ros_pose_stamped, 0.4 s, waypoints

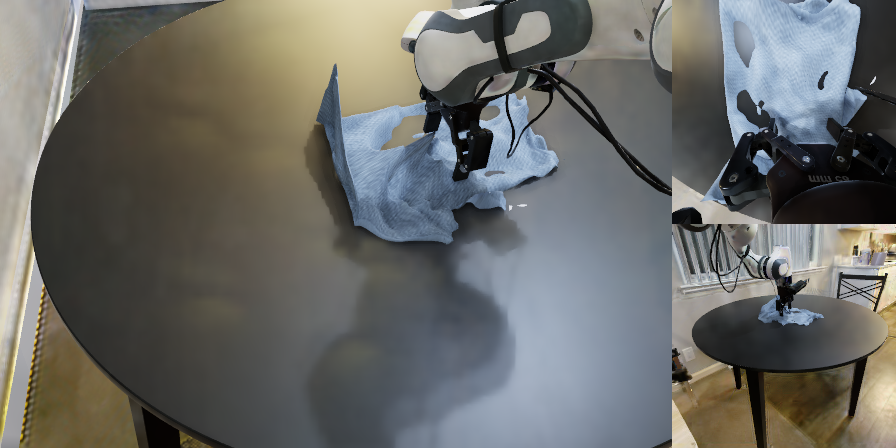R 782 62 30, 16 8 -98, -96 -22 -17, 88. Camera -151 362 806, 72 -11 -68, -16 -99 0
pose: {position: {x: 0.7821, y: 0.0623, z: 0.0299}, orientation: {x: -0.779, y: 0.621, z: -0.035, w: 0.082}}
gripper: {position: 0.0882}

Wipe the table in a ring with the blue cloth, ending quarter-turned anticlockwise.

pose: {position: {x: 0.7649, y: 0.0517, z: 0.0735}, orientation: {x: -0.778, y: 0.622, z: -0.047, w: 0.075}}
gripper: {position: 0.0877}
